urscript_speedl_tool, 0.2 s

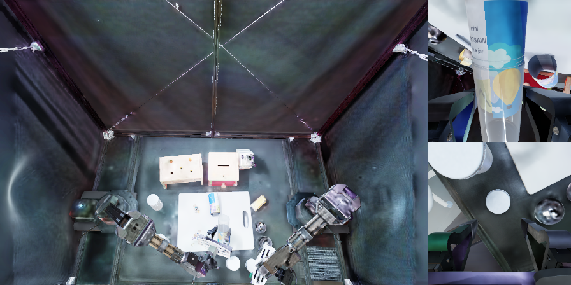R 208 1140 -2, -1 100 -1, 46 2 89, 62. L 70 1147 145, 43 50 75, -90 24 36, 45. Camera 1237, 2 89 45, 100 -2 0

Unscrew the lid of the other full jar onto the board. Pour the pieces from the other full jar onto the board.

speedl(in_tool([0.000, 0.000, 0.000, 0.00, 0.00, 0.00]), a=5) # right
rq_move(0) # right
speedl(in_tool([-0.044, 0.002, 0.007, 0.00, 0.00, 0.00]), a=5) # left
rq_move(255) # left
